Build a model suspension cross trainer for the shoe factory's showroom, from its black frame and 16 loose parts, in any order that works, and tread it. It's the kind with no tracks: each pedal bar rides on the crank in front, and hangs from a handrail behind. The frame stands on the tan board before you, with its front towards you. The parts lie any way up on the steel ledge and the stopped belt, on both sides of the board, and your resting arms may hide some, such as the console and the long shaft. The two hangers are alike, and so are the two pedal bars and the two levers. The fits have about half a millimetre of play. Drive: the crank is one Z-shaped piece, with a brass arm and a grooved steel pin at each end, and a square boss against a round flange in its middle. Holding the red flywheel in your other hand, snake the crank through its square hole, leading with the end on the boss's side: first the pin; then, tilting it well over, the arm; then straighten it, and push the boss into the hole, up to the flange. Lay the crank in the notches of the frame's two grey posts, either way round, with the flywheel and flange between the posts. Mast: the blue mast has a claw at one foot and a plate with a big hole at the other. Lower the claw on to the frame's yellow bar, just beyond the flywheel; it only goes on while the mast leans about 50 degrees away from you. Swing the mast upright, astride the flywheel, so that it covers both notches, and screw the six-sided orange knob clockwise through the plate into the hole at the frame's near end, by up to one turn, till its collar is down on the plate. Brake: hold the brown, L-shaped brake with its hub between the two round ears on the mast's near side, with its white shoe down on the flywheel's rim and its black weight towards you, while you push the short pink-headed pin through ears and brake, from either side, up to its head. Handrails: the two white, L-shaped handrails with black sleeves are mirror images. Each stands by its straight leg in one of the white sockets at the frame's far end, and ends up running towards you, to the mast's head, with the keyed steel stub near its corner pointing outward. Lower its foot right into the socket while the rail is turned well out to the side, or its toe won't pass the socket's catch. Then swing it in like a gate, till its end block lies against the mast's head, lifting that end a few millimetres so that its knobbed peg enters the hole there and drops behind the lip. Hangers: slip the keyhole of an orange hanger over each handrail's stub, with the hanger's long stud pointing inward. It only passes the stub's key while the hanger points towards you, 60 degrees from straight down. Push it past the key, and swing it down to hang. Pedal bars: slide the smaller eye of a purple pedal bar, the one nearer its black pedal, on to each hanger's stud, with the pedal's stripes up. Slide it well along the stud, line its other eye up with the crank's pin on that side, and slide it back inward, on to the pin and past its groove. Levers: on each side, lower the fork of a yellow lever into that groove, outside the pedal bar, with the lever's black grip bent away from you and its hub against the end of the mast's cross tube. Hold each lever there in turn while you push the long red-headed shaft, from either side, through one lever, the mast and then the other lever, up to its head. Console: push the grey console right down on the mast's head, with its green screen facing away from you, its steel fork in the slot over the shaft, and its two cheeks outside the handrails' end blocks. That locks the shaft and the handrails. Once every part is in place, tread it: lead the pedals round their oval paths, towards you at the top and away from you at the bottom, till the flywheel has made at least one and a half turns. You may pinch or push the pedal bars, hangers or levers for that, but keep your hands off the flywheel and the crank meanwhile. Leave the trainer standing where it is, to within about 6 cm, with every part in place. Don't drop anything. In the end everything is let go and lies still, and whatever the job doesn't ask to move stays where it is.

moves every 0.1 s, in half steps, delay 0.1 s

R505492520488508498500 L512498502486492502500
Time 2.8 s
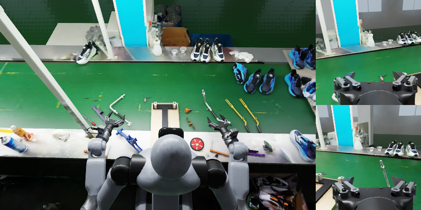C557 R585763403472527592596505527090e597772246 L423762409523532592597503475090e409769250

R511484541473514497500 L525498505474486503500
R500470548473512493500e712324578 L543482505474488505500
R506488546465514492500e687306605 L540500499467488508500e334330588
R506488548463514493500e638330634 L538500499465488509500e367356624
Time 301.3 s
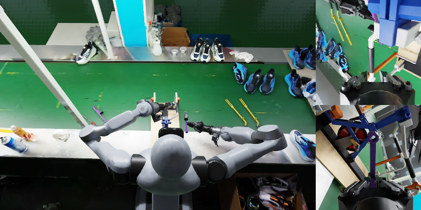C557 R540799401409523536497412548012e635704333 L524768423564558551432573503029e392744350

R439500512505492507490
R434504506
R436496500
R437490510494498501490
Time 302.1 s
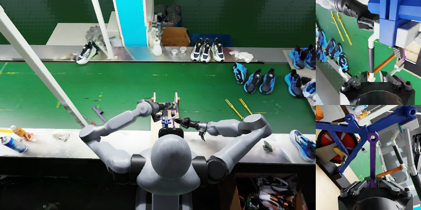C557 R517797406407519530498413549012e625707350 L524768423564558551432573503029e392744350

R463486527
R468492514
R465500510
R466498504498500500490
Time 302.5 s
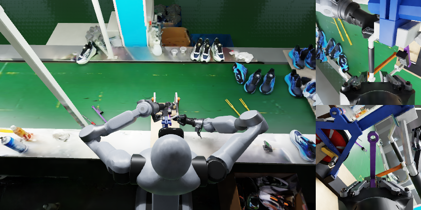C557 R511796411407521530498415553012e621706354 L524768423564558551432573503029e392744350

R474502501
R476504499498500500490
R476504499
R482504498498498500490
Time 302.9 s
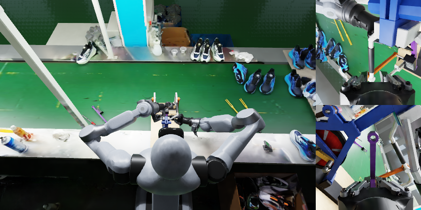C557 R505796412407521530498416554012e618706358 L524768423564558551432573503029e392744350

R490508497496498501490
R496512501494500501490
R500516500
R498516500496500501490
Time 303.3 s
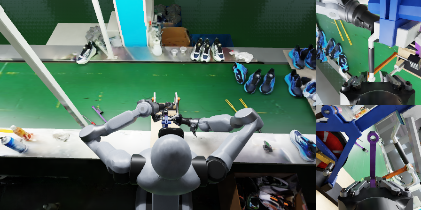C557 R503797412407522529498418557012e617707359 L524768423564558551432573503029e392744350

R498510500
hold
hold
hold
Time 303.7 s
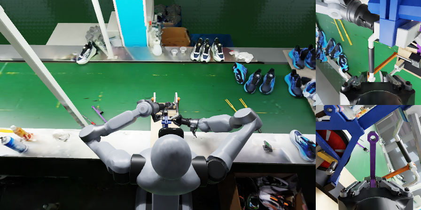C557 R503800412407523529498419558012e616708360 L524768423564558551432573503029e392744350

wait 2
R504498501
R508498501
R510500503
R510500503
R508500501
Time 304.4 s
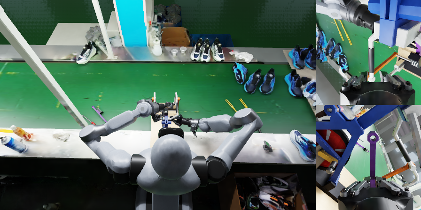C557 R504799412407522529499419558012e616708359 L524768423564558551432573503029e392744350

R508500501
R508500501
R508500501
R508500501
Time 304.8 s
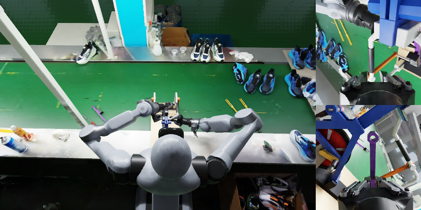C557 R505800412407522529498419558012e617708359 L524768423564558551432573503029e392744350

R508498501
R510498503
R512500502
R514500502e513504488
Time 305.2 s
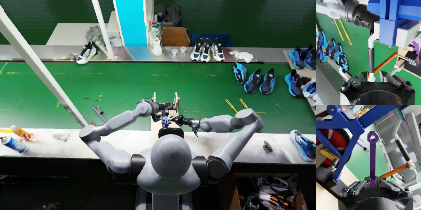C557 R506800412407522528498419558012e618708358 L524768423564558551432573503029e392744350

R514500502e513506488
R508500501
hold
hold
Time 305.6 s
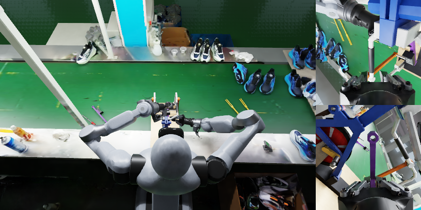C557 R508800412407522529498419558012e619708357 L524768423564558551432573503029e392744350

hold
R508500499
R518500500
R524500501498502498490
R525500503
R526498501
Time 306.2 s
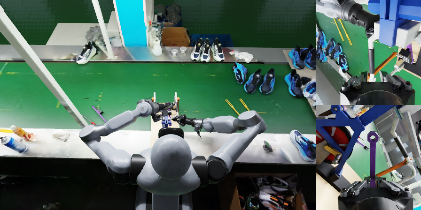C557 R511800412407523529498419559012e621708355 L524768423564558551432573503029e392744350

R528500500
R533500504
R533500502
R526508501509498495490
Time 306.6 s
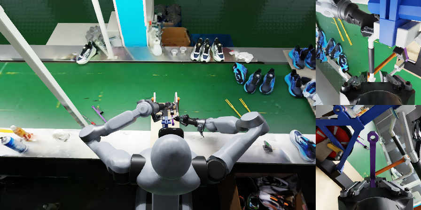C557 R517799412407523529498419559012e623707353 L524768423564558551432573503029e392744350

R520516501517496494490
R513522504520496495490
R509524507522498497490
R503524506524500499490
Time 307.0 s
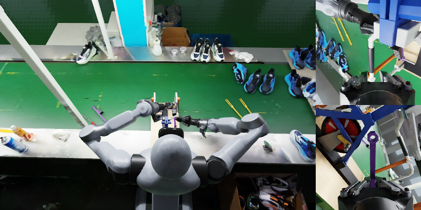C557 R520803412407523529494413548012e624710352 L524768423564558551432573503029e392744350

R501526504524502501490
R499524506523502503490
R499522508520500501490
R501516506514500500490e479514523
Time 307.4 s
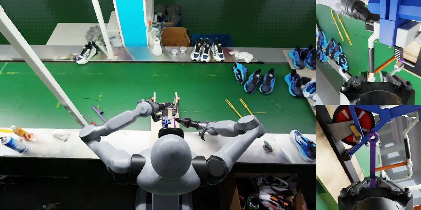C557 R520808413407517533494406532012e622717354 L524768423564558551432573503029e392744350

R501512506512500500490e475506525
R501514506512500500490
R501516506512500500490
R501514504512500500490
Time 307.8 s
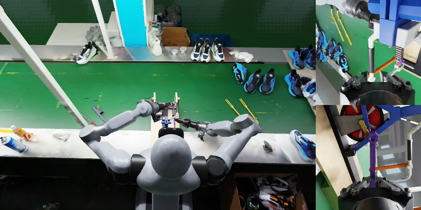C557 R520811414407513534495403523012e618720357 L524768423564558551432573503029e392744350

R497508504508500503490e476510521
R494504503505502505490e471506526
R496504501
hold
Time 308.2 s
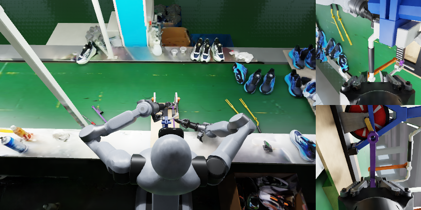C557 R519812415407509535498402518012e614723360 L524768423564558551432573503029e392744350

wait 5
R496498501
R494496501
R492496501
R492498501e480494519
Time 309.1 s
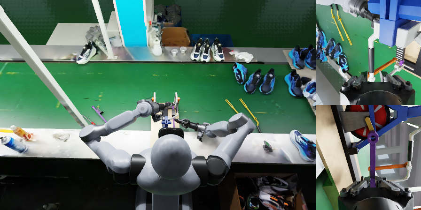C557 R519812415407509536498402518012e613723361 L524768423564558551432573503029e392744350

R492498499500500502490e476494521
R492500497
R494500499
R494498501500500502490
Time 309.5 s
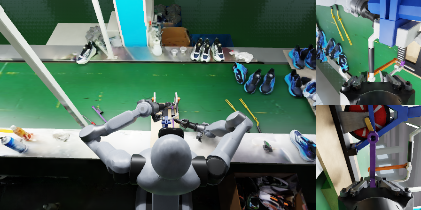C557 R518812415407508536499402518012e611722364 L524768423564558551432573503029e392744350

R494498501
R492498501e483500512
R494498501e483498512
hold
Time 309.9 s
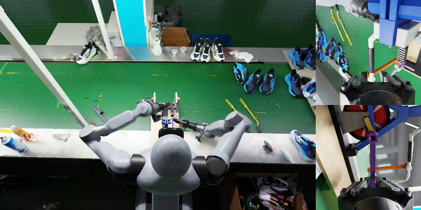C557 R517812415407507536499402518012e609722365 L524768423564558551432573503029e392744350

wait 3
R498498500
R494498499
R492498499
R490498499
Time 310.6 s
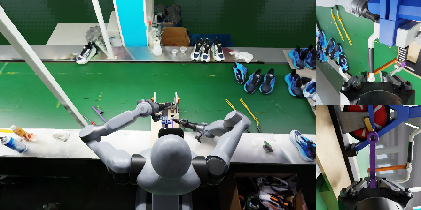C557 R516812415407507536499402518012e608722365 L524768423564558551432573503029e392744350

R490498501
R490498501e485496510
R490498501e483496512
R488498500
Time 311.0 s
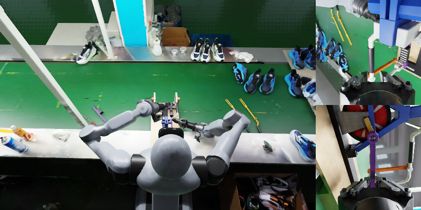C557 R515812415407507536499402518012e607721366 L524768423564558551432573503029e392744350

R490498499
R490498499
R488498500
R486498500
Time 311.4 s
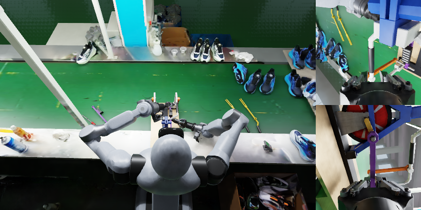C557 R513812415407507536499402518012e605721367 L524768423564558551432573503029e392744350

R488498500
R488498500
R492498499e489498507
R494498501e489498507
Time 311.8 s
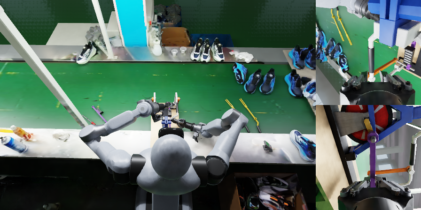C557 R511812415407507536499402518012e605721368 L524768423564558551432573503029e392744350

hold
hold
hold
R498498500500500500514
R498498500500500500513
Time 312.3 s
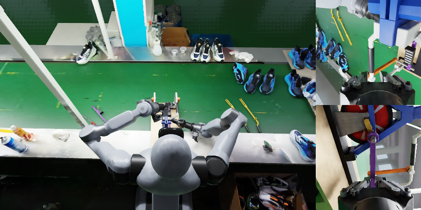C557 R511812415407507536499402518012e604721369 L524768423564558551432573503029e392744350

R498498500500500500510
hold
hold
hold
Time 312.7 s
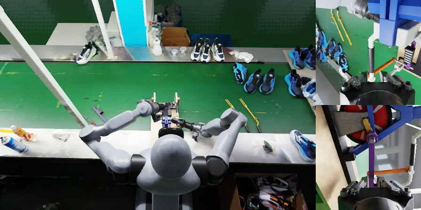C557 R511812415407507536499402518023e604721369 L524768423564558551432573503029e392744350

hold
R513502494
R525500489
R531502488
R527500489
R521500489
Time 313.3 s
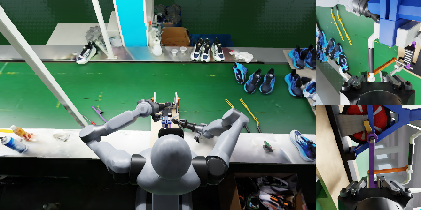C557 R515811414407507536499402518023e606720368 L524768423564558551432573503029e392744350

R517500492
R515500492
R517500492
R517500492
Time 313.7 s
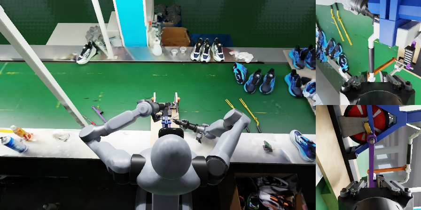C557 R518811413407507536499402518023e607720366 L524768423564558551432573503029e392744350

R513502492
R507500495
R504500498
hold
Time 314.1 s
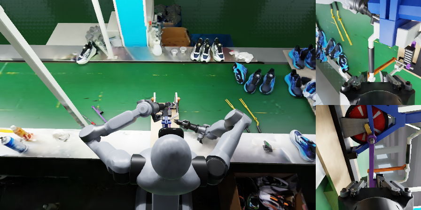C557 R520811412407507536499402518023e609718366 L524768423564558551432573503029e391744350

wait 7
R522458501508492497500 L500462472508506499494
R543416503513484494500 L501424443516512496494
R554392515517482492500 L501402429520514495500
R548394510517480492500e545420456 L501404429520514495500
R544392513519478492500e544428450 L497406428522512497500
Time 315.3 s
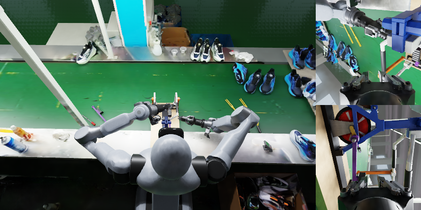C557 R528795411403509524493401509023e613705362 L524754412569551551434574515024e387740346

R539388519521478491500 L489408429522510497500e472480471
R528388527525476489500 L468410454520502497500e467478462
R523396525527474487500 L445414483518494498500
R509410527524474485500e496456486 L426426518514482498500
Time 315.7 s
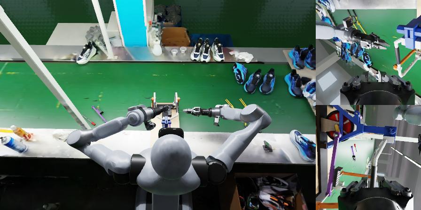C557 R536774413401514508486401492023e617691355 L520736400572543555436572528024e380735340

R500420530524474485500e491466495 L418432541512476497500
R492434529525478489500 L423456542505476495500
R485452526521480489500 L430472537499476494500
R484462520517482490500 L437484530495476495500e486492470
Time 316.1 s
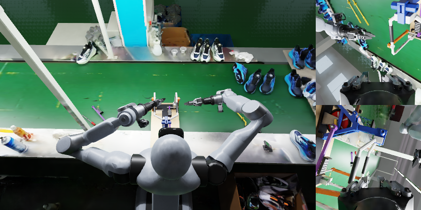C557 R536760418403523493479406473023e614683355 L505724408564537568435573522024e373728330

R479466523517482490500 L451518524489478495500e491502477
R475470523519482488500 L462552517483482496500
R474476521517484490500e476492515 L469562510481486496500
R474480519517484490500e478498515 L470562516484486498500
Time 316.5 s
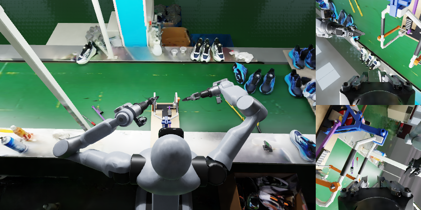C557 R532754421407533483476412459023e607680359 L495728413555541573435576506024e371727325

R470486518517484490500 L469564526484486498500
R464486519517482490500 L467568528482488498500
R479490513509490495500 L478540517490492499500
R479496513511490495500 L473536522490492501500e502512498
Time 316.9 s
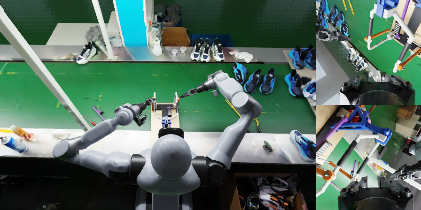C557 R527751425412541477476419447023e601678363 L490740417550548573437577493024e371728323

R473500513515486490500 L463546529488490502500e502514498
R462496517515484490500 L456554538486486500500
R475496511509490495500 L471536524492490499500
R477504511511490493500 L470538520492492501500
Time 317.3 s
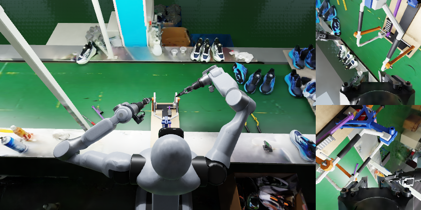C557 R522751427417549473476425438023e595677367 L483748423545553572437576483024e371730323

R469510512515486490500 L462550521488492503500
R459506513517484490500e466504518 L453560526486490504500
R475504509511490495500e485506510 L466542518490492501500
R475506507511490495500 L466542514490494503500
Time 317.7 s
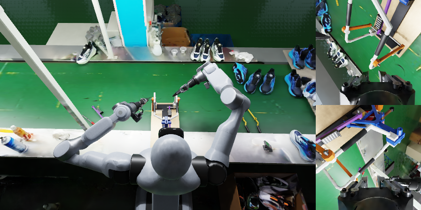C557 R518752429423556471477432430023e589677369 L478756427541558571437574475024e371731322

R469516508513486490500 L459552513488494503500
R459514507515484488500 L449562514486492504500
R475508507511490493500 L465542509492496503500
R476510505511492493500e491502505 L462540505493496505500
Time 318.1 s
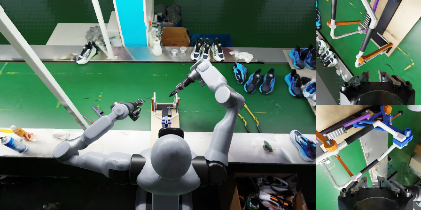C557 R511755431430564469480441422023e583676371 L469766430536564568437570467024e371730320

R472514506515488490500e489502505 L452548504491496507500
R460514501517484492500 L442556507489496507500
R472512502511490495500 L460538505493498505500
R477512497509490493500 L456534504495498505500
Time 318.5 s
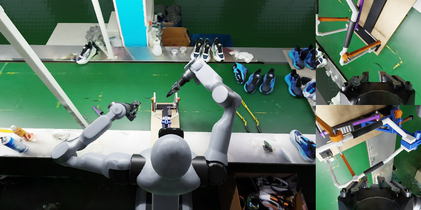C557 R507758432437572471483450415023e579676372 L461775431533569564435566462024e370729317

R477520497515488490500 L444538505495496507500
R467522492517484488500e484494502 L428546507493494509500e493494477
R479512493509490493500e498502502 L454530502497498504500
R474510489509490495500 L452526504497494504500
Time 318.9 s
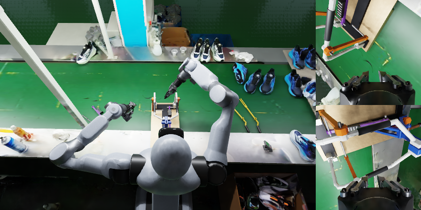C557 R503761432445579473487460409023e576674372 L451782431529573562433562459024e369727314

R480526486515488490500 L440532506497492506500
R473524481517484490500 L430540507497492508500
R482514484509488493500 L452530502497494506500
R486516482509490493500e508498497 L454528502497492506500
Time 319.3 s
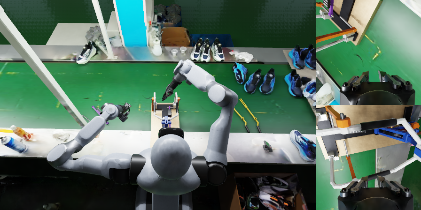C557 R500765431451584477492469405023e574672372 L442787433524574563432559456024e368725312

R488522481515488490500e513494494 L442534503497490506500
R480522470515486490500 L430542503497488508500
R485514478509490493500 L452530500499492506500
R490504487504494498500 L453528498499492506500
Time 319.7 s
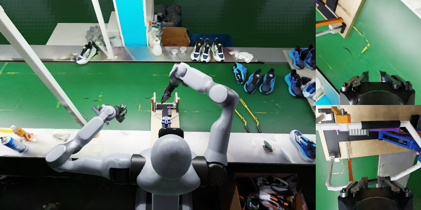C557 R498769428460590482497479402023e575670370 L430794434516576563432555451024e367724310

Re515514504 L439534500499490508500
Re519518506 L429542497497490510500
R494500497 L453528496497492508500
R495502495 L453526496499492508500
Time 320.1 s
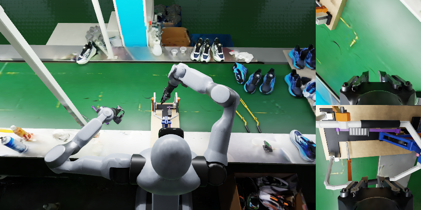C557 R498769427461591483499481402023e576671370 L420800434508577563433551446024e367722308

R498502496 L441532497501492510500
R498502498 L429542493500490512500
Re511514505 L453528494497492508500e501506494
R498502498e513516504 L453526492499494508500e499504492
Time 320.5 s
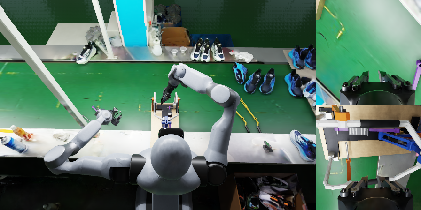C557 R498769427461591483499481402023e577671371 L409806434499577563432546443024e366721307

R494500497 L441528493502494512500
R496500499 L428536487500490514500
R496502499 L453522492499494508500
R498502498 L452524488499496510500
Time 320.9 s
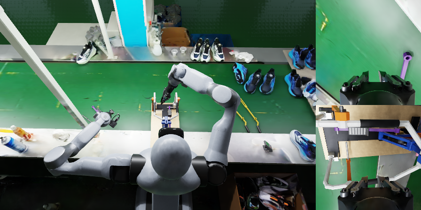C557 R498769427461590483499481402023e578673371 L398812433490576564432542440024e366722306

L438526488502494514500
L433534482500492514500
Re508512503 L452524486499494510500
Re508512503 L460520489499496508500
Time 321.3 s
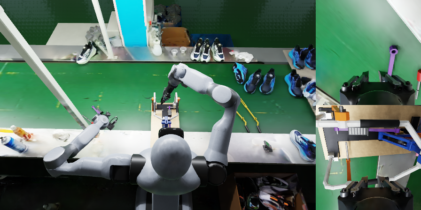C557 R498769427461591483499481402023e578673371 L387816431482575564431537438024e366721305

R496500497 L461518491501498508500
R496500499 L461518491501496508500
L466514490499496508500
L475512493499498506500
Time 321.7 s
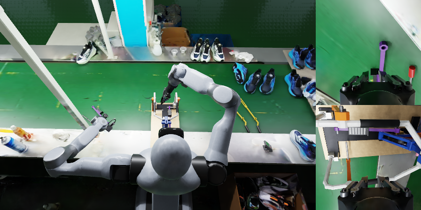C557 R498769427461590483499481402023e579674371 L380819430476573564430533437024e366721304

L481512494
L483510494500498502500
L483508494501498504500
L481508494
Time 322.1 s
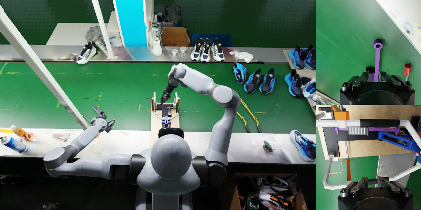C557 R497769427461590482499481402023e579674371 L377821429474572564430532436024e366721304

L481508494499498504500
L485506496
L494504497
L496504499
